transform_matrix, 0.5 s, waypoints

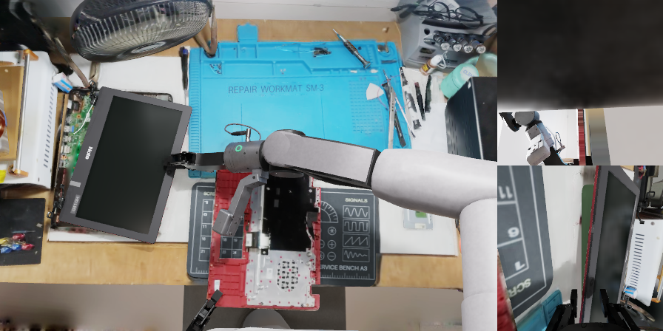R 370 203 27, 6 84 -55, 3 55 84, 28. L 111 110 9, 83 -56 -3, -2 2 -100, 7. Camera 163 52 987, 21 1 -98, 2 -100 0
right matrix: -0.998 0.032 0.059 0.370 0.067 0.546 0.835 0.203 -0.005 0.837 -0.547 0.027; gripper: 0.028
left matrix: -0.557 -0.020 0.830 0.111 -0.830 0.018 -0.557 0.110 -0.004 -1.000 -0.026 0.009; gripper: 0.007

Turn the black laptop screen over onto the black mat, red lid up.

right matrix: -0.997 0.043 0.057 0.368 0.069 0.379 0.923 0.211 0.018 0.924 -0.381 0.049; gripper: 0.027
left gripper: 0.000
